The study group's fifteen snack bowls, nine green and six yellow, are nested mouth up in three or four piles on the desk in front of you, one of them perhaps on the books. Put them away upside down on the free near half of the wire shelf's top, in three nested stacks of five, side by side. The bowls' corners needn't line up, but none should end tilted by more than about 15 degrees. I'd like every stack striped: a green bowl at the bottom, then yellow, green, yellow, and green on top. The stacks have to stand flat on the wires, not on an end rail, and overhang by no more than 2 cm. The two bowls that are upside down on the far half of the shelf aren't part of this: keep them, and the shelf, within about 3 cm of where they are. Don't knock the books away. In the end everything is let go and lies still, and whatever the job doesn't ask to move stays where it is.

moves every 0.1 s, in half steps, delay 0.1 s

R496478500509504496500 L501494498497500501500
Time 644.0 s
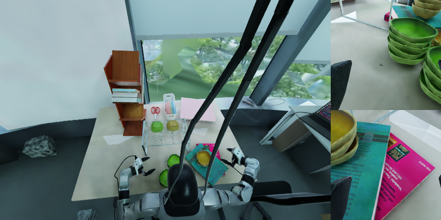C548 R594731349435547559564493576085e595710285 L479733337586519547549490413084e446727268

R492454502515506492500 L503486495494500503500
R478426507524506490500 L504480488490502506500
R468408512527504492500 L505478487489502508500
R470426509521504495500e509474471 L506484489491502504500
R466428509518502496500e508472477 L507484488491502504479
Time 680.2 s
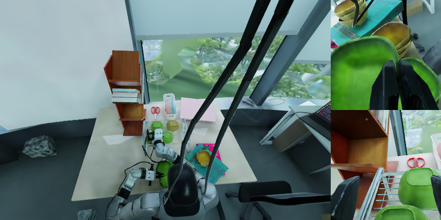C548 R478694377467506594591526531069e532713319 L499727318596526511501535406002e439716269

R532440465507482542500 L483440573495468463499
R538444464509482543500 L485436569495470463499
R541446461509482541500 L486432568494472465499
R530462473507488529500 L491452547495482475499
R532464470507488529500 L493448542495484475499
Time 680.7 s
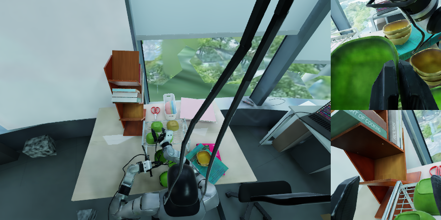C548 R486684370457489590577547543069e538721317 L497714332596504529527528408002e440719273

R539466469506488531500 L496440546496482470499
R533472472506490526500 L496450537497486476499
R538470473508490527500 L501444532497486476499
R544472469509488530500 L504434534497486471499
R538478473507490524500 L505442525497490476499
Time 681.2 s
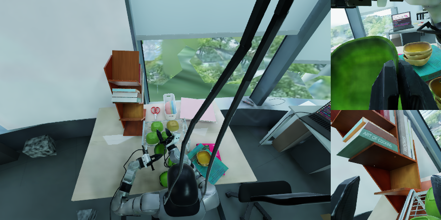C548 R494678364454475586564558551069e543726314 L497703340591487540542519411002e441720277

R540476472509488525500e513526475 L507440522496490473499
R545478467512486529500 L511432522495490472499
R539482473509490525500 L511438517497492476499
R539480469512488525500 L513438514495494475499
R547482468513488527500 L514430512493492471499
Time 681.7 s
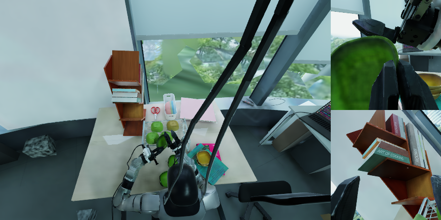C548 R502674358455460580549564559069e547732309 L499691345584473547550507414002e442721283

R539488473510488524500 L513436509495496475499
R539486473512488525500 L516438504494496474499
R543486471515486526500 L520430506493494471499
R537492477511488522500 L518440501494496477499
R538490475514488525500 L519440499491498475499
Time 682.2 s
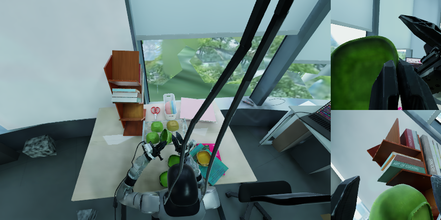C548 R512672353457445572533565569069e551736302 L503675346576458551553493415002e444721290

R541490474515486526500 L522434498488498471499
R535494480511488522500 L519444494493500476499
R531492480514486524500 L519452494490500476499
R530494482514486524500 L517452498488498475499
R529500488511488522500 L517448493491500475499
